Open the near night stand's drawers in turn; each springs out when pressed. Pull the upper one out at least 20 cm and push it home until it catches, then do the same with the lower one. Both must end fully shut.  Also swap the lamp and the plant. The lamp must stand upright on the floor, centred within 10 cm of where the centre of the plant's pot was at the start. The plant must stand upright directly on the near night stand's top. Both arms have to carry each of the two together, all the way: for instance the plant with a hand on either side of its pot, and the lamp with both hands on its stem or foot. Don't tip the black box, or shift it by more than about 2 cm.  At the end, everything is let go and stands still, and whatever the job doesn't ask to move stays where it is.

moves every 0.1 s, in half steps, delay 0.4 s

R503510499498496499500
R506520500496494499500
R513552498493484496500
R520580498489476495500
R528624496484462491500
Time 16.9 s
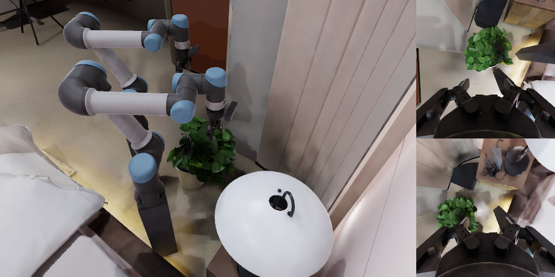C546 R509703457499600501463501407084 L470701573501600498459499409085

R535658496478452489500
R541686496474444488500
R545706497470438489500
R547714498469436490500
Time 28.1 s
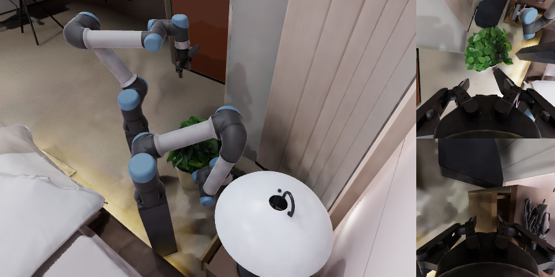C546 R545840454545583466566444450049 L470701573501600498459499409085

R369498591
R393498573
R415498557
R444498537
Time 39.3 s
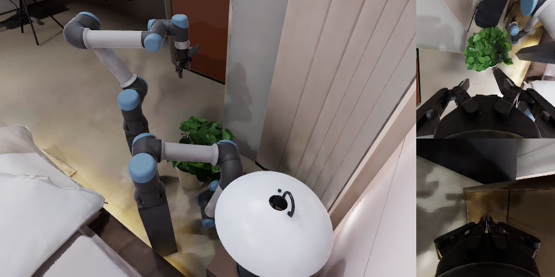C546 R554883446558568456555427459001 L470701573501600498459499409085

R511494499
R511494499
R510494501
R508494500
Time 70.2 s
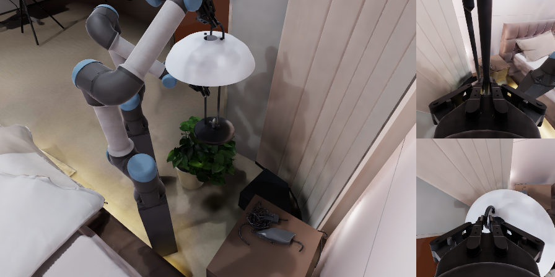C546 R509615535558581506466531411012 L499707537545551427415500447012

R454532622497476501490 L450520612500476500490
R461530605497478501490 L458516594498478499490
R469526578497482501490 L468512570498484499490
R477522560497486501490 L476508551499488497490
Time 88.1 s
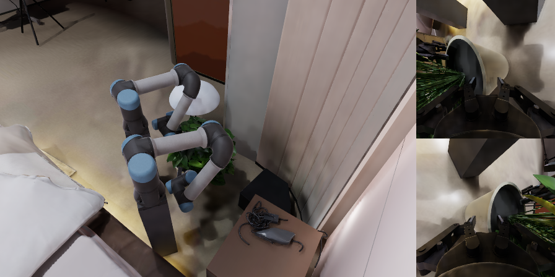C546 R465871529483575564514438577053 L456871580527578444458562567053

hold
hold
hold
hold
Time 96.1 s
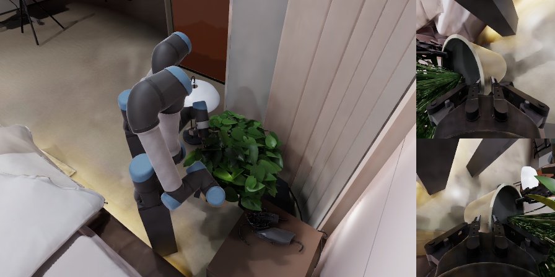C546 R504781442494575566526437573026 L503784494517579442469561573019

R520372408499510497490 L542364406497510497490
R522376404499512497490 L543366402497512497490
R522378402497512497490 L544368401497512497490
R524384396497512497490 L546374395497514497490
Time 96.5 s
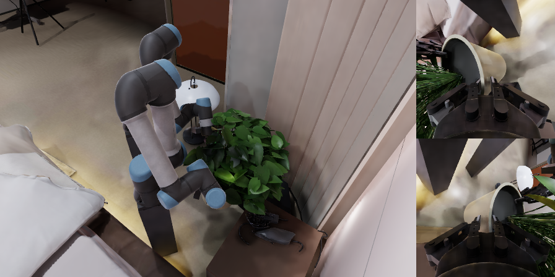C546 R505768432496575567530437572026 L507770484514580441472560575019

R523388392496514499490 L547378389497514497490
R523400386496514499490 L550390381497516495490
R523410379498516499490 L552398374497516495490
R524428371498518499490 L555416366497518495490
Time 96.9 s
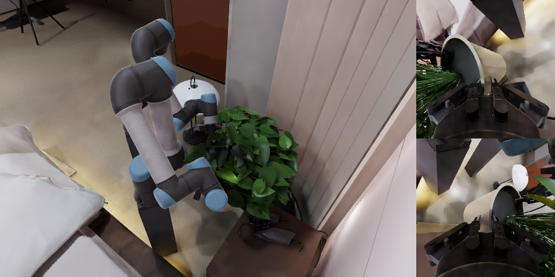C546 R508753421499574567533437570027 L512756473511579440475560576018

R521444366498518499490 L554432360497518497490
R520468362498520499490 L554456354497520497490
R517486359499520497490 L553476351497520497490
R515506358499520497490 L552496349497520497490
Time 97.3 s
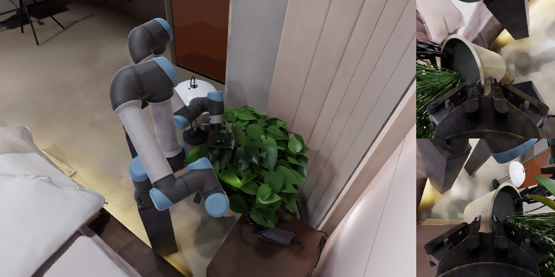C546 R510742409503575566537437569027 L517745460508579440480560577018

R515522358499520497490 L550512348497520497490
R513536359498520499490 L547526351499520497490
R511546363498520499490 L544536352499520497490
R510556367498518499490 L543546356498520499490
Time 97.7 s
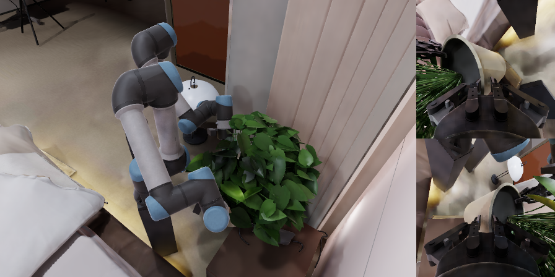C546 R513737393508575566542437566026 L523740444504579439486561578018

R512562369498518499490 L542554360496520499490
R510570373498518499490 L539560361496520499490
R510576375498518499490 L538566365497518497490
R508580381498518499490 L534570370497518497490
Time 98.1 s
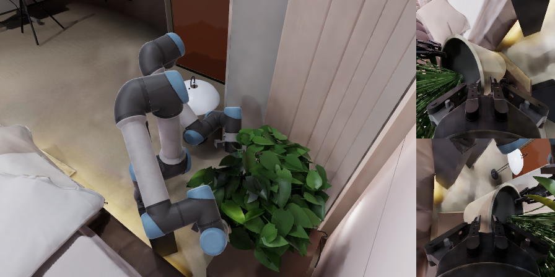C546 R514741377514575565547437562026 L529744427499580439492560579018

R508584387498516499490 L533574376497516497490
R506582399498516499490 L528572389497514497490
R507578412498514499490 L526568403496514499490
R505568430498510499490 L520558422496510499490
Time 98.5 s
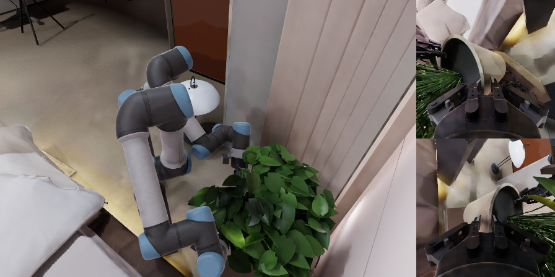C546 R515750363518575564552437558026 L534753411494580440498560580018

R505560445498508499490 L515550440496508499490
R502546459496506499490 L511536457497506497490
R503534471 L508524469
R502522480 L505510478
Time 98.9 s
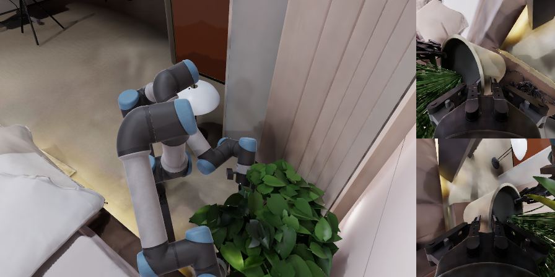C546 R516760352522575563555437555026 L537763399491580440503560580018

R503512484 L505500483
R502506488 L504492487
R501502490 L505488489
R500500492 L505486489
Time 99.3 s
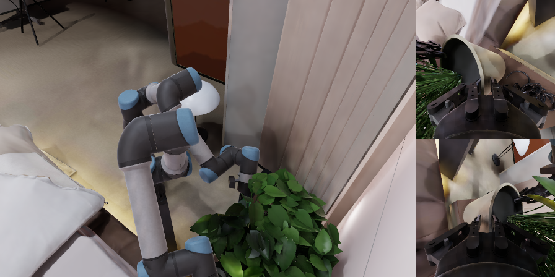C546 R516766347523575562556438554026 L538770394489580440504560580018

R500498492 L505484491
R500498492 L505484491
R500498492 L505484491
R500498492 L505484491
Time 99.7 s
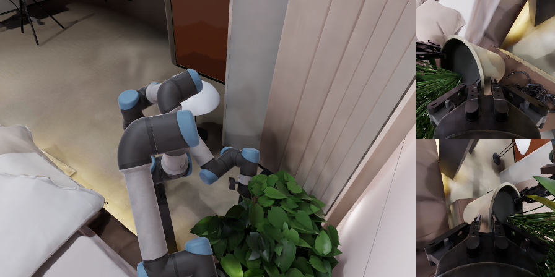C546 R516768346524575562557438554026 L538771393489580441505560580018

R500498492 L505484491
R500498492 L505484491
R500498492 L505484491
R500498492 L505484491
R500498492 L505484491
R500498492 L505484491
R500498492 L505484491
R500498492 L505484491
R500498492499500497529 L505484491496500499538
R500498492499500497529 L505484491497500497538
R500498492499500497529 L505484491497500497538
R500498492500502500529 L505484491497500497538
R502498492500502500527 L505486491496500499534
R501498496500502500511 L502488492496500499518
L501492496
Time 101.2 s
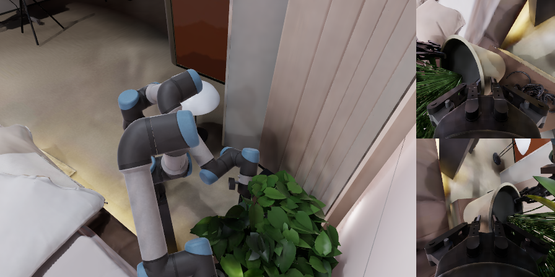C546 R516768346524575562556438554027 L538771393489580441505560580020

hold
hold
hold
L499504502
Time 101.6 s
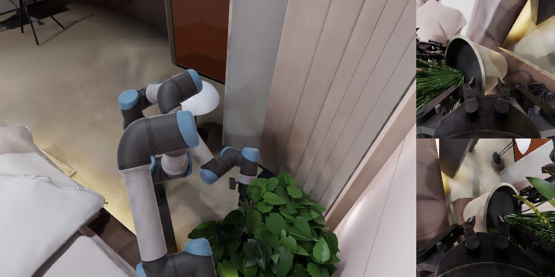C546 R516768345525575561556438554055 L539770392489579439505561579056

L499504502
L499504502
L499504502
R497492495 L500496508
R495484488 L502486515
R489466474 L504468528
R483450459 L506452542
R481436448 L507438550
R478428443 L509430557
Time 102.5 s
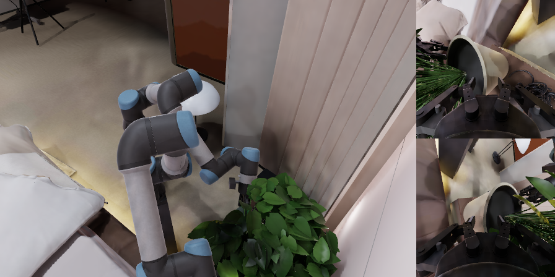C546 R516768345525575561557438554055 L539769392489578439505562578056

R461434465505500504500 L506444573505504497500
R443442486511502505500 L505458592508506494500
R421462544524504512500 L497500616514512488500
R406480592533506515500 L490536639520516483500
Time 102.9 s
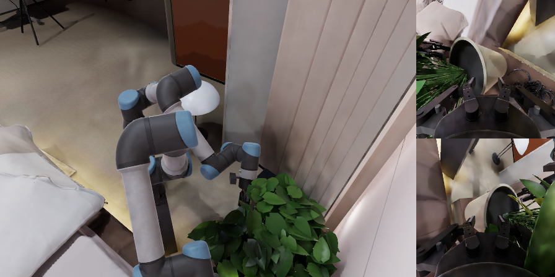C546 R514763342525575562557437553055 L539764396489578439505562578056

R403492642541506517500 L481570655525520481500
R405502676547506519500 L473592666529524480500
R419504699548504519500 L467606672532528479500
R431504713548504521500 L462614675532530479500
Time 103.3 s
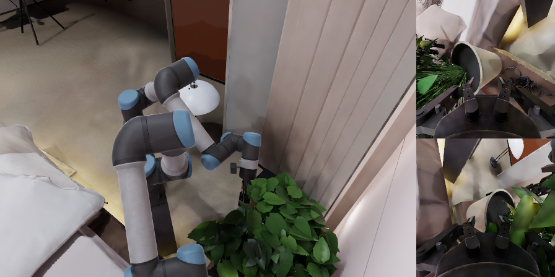C546 R508757340523572565559436550055 L540759406490580441508559580056

R447500722547502523500 L455618677534532479500
R459496726545500523500 L451618677534532479500
R474492729541496523500 L446618678535534482500
R485490730538494525500 L444616679535536482500
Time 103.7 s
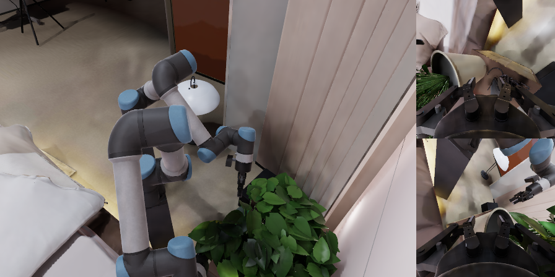C546 R497757359520561577565433536055 L537769426492587452520549585056

R497490732533490527500 L441614681535538482500
R505490732528488530500 L441612683537538482500
R516490731521482534500 L441608683537540482500
R522492731514480536500 L441606683536540484500
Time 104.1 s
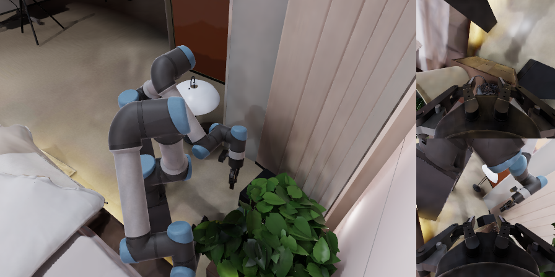C546 R492757386515547587571434523055 L532783447494594466535534587056

R526496730505474537500 L444604679538542485500
R527498728498472539500 L446602678538542485500
R527500728490468539500 L447604674540544485500
R525500728486466539500 L450604673540544485500
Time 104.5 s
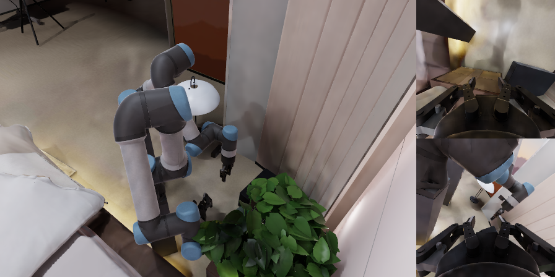C546 R492756414506537593578440519055 L525797468497598481551518584056

R523496729480464538494 L451604669542544488495
R522492731476464536494 L452604665543544488495
R518486730474464536493 L453604663543542490494
R518480730472466537490 L452604661544542493490
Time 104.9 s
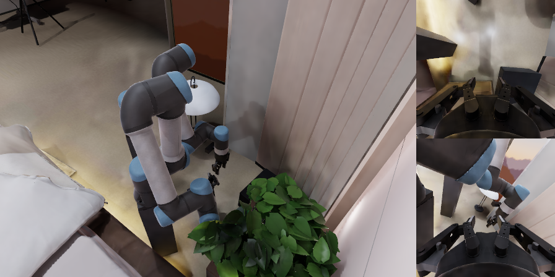C546 R496756441489536593584454528055 L519809489502600496565501576056

R514476729469468539500 L449606662545542495500
R512474730466472542500 L447606662547542498500
R509474731463476545500 L444606665550544501500
R509474731458478546500 L443606669549544503500
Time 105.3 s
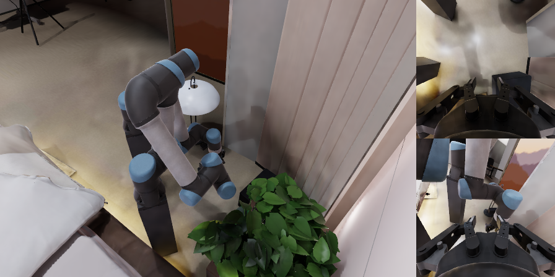C546 R499755468469541586585471544051 L514821509508599513578486562052

R507480733457482545500 L442604671551542505500
R506484735455486543500 L440600672553542506500
R502494735454490540500 L441596674552538508500
R500500735453494536500 L441592674551536510500
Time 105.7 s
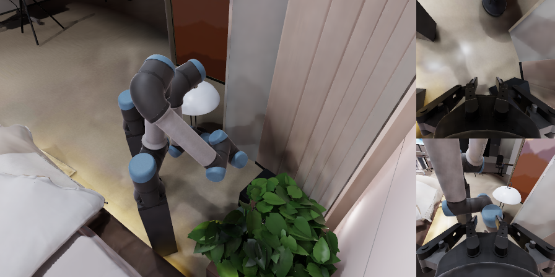C546 R501753495452545575582493557046 L508833528514595529586474543046

R494508735457496531500 L443586675551532512500
R489514736459498525500 L443584675548530513500
R481518733467500519500 L446580674548526515500
R473520733472502514500 L447578674545524516500
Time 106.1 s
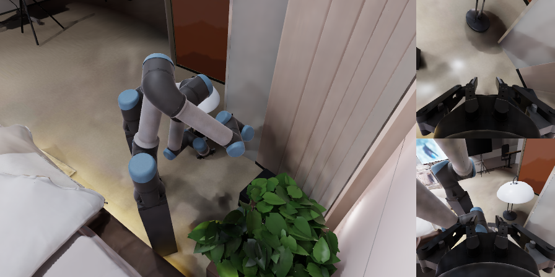C546 R503751522439548563577519561046 L502845548519587546592469522046

R465520732478504510500 L448578672545518516500
R459520730483504507500 L448576672543514518500
R455520731488504505500 L448578672541510517500
R453518730491504501500 L446578672538506518500
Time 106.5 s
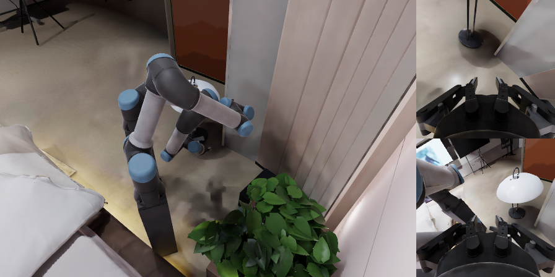C546 R502752550433551554574538556046 L496855569521577560596471504046

R453518730492506500500 L447578670534502517500
R453518730492506500500 L445580667533498516500
R454520729488510498500 L446578665530494518500
R455520729486512498500 L445578663528490517500
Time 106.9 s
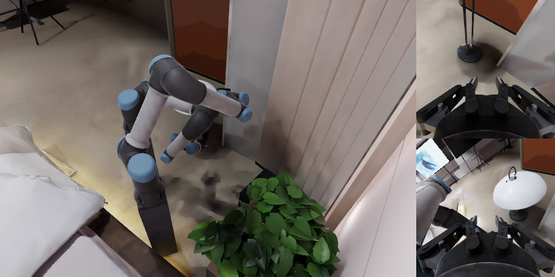C546 R498755577432553551573545552046 L490864589521567572597477493046

R455524729484516497500 L445576661526486517500
R454526729480518496500 L446574659524484516500
R452528728478524497500 L445570657521480515500
R450530727476528497500 L445566657519478514500
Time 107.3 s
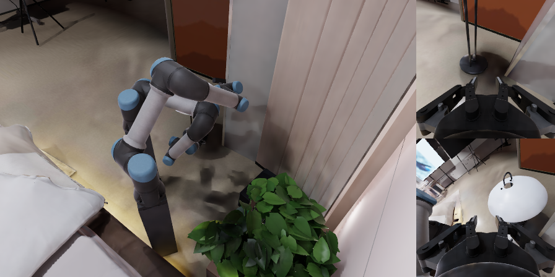C546 R493757605434555551575546548046 L485873609516558580598485490046

R446530718475534499500 L443560654517478514500
R443530709475538499500 L443556650515476513500
R446526678479538500500 L448546633513478512500
R448522651483534501500 L451536615512480510500
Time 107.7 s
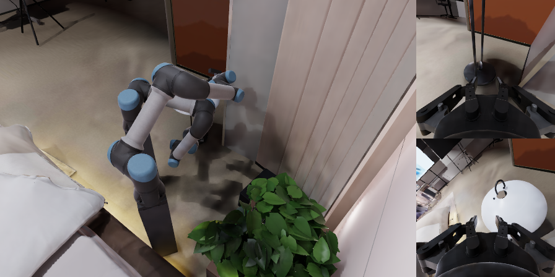C546 R489760632438560551579549538046 L479882628508550586600492496046

R458516613487528500500 L462526587508486509500
R466512582491522501500 L470520564506490506500
R478508552494514500500 L477514541503494505500
R484506531497508501500 L484510524
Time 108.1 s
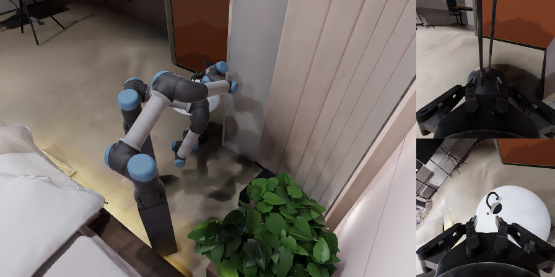C546 R483763657446566553583551520046 L473888646497545589600497505046

R490504518 L488506511
R493504510 L492506506
R494504506 L493504502
R494504505 L494504500
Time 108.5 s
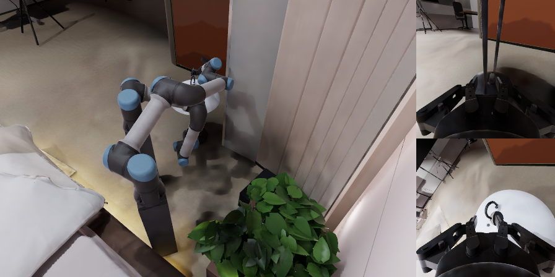C546 R479765668452568555585552510046 L470890655491542590599499510046

R495502503 L494504500
R496502501 L496504499
L496502499
hold
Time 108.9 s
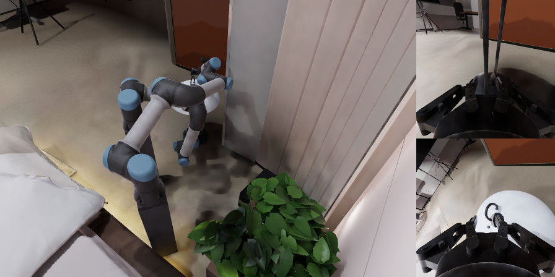C546 R479765669452568556585553508046 L470891656490542590599500511046

hold
hold
hold
hold
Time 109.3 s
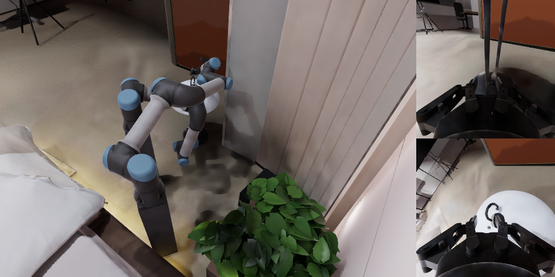C546 R478766670452568556585553509046 L469891656490542590599500511046

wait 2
R502496501
R502496501
R502496501
R498504508 L501504509
R492510512501502498500 L503508518
R482528524501504498500 L502518534500504500500
R470546535498506499500 L499528550
R465554539 L497532558
R464556541 L494532561
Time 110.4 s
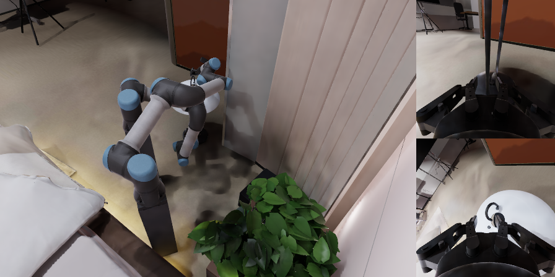C546 R478766670452568556585553509046 L469891656490542590599500511046

R467552538 L493528555
R471546533 L493524548
R478536523 L494518534
R485526514 L495514524
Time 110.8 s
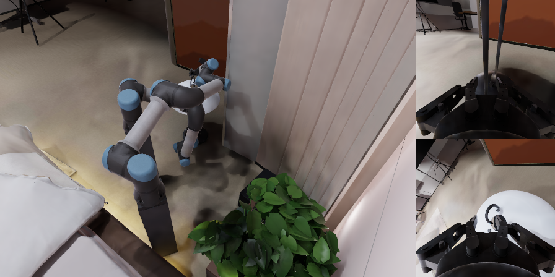C546 R475769673453568556585552507046 L469894661492542590600500509046

R491518508500500500480 L496508513500502500480
R495514503500500500480 L496506507500502500480
R496512501500500500480 L496504505500500500480
R497510501 L497504503
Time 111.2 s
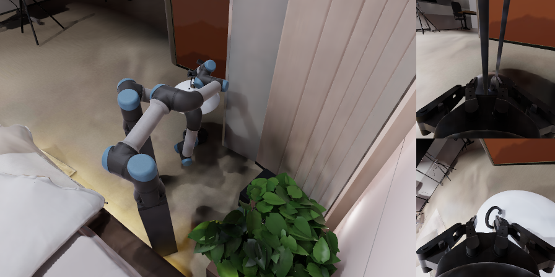C546 R472774677454568557585552506046 L469896667492542591600500509046

R497508501500500500489 L497504501500500500490
R498508499 L497504501
hold
hold
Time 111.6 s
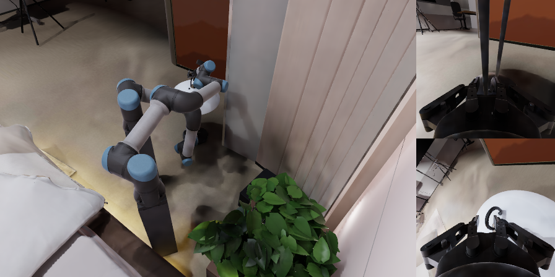C546 R471775678454568557585552507031 L469897668493542591600500508031

hold
hold
hold
hold
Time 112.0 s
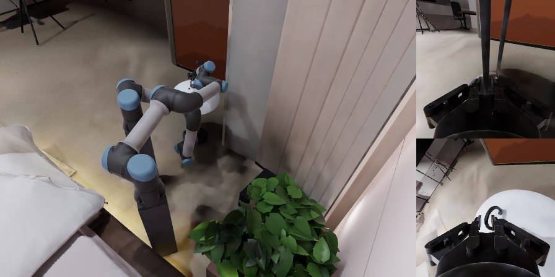C546 R471776678454568557585552507025 L468897668492542591600500508026

R500498500500500500474 L501498498500500500474
R500496500500500500474 L501498498500500500474
R500496500500500500474 L501498498500500500474
R500496500
R500496500500500500484 L502498501500500500485
R500496500500500500485 L504498501500500500488
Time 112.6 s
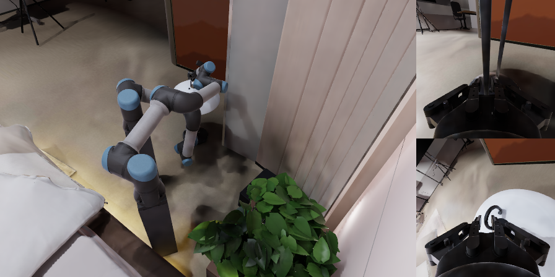C546 R471776678454568557585552507025 L468897668492542591600500508026

R500496500500500500485 L504498501500500500488
R500496500500500500485 L504498501500500500488
R499496502 L504498501
R499496502 L504498501
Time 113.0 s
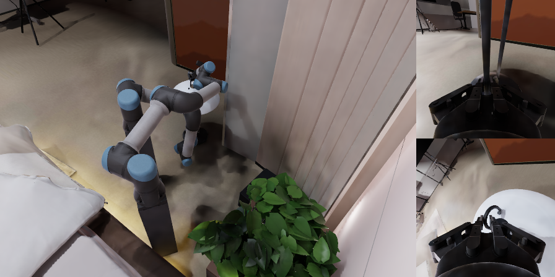C546 R471776678454568557585552506015 L468898668492542591600500508012

R499496502 L504498501
R499496502 L504498501
R499490502 L504492501
R499484502 L504486501
R499470502 L504472501
R499458502 L504460501
R499450502 L504452501
R499448502 L504450501
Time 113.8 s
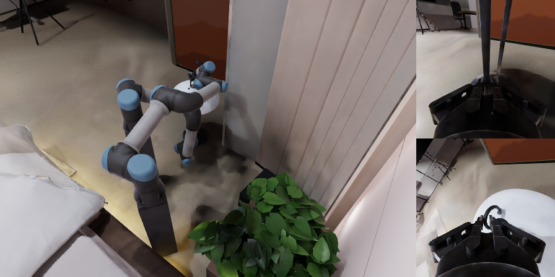C546 R471776677454568556585552506015 L468897668492542590600501508012

R499458502 L504460501
R499468502 L504470501
R499478502 L504480501
R499486502 L506488502
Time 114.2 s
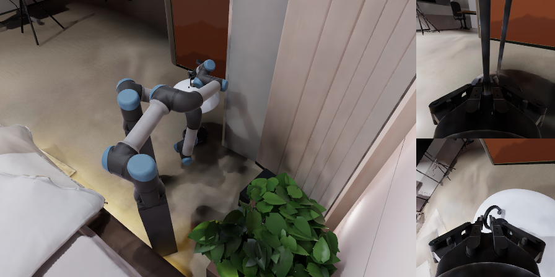C546 R471773678454568556585552506015 L468894668492542590600501508012

R499488502 L506492502
R499490502 L506492502
R499492502 L504494501
R499494502 L502496501
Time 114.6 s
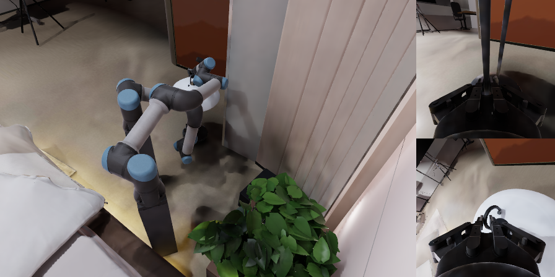C546 R471770678454568556585553506015 L468891668492542590600501508012

R500496500 L499498502
L499500502
hold
hold
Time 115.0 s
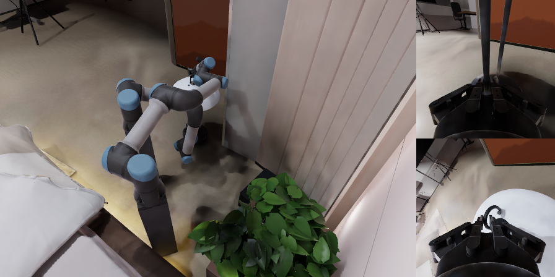C546 R471769678454568556585552506015 L468890668492542590600501508012

hold
R498496499 L498498499
R499492497 L497494497
R495488494500496500490 L495490494500496500490
R492486491500494500490 L493488489500492500490
R490484486500490500490 L493486483500488500490
R487484481500486500490 L490486478500486500490
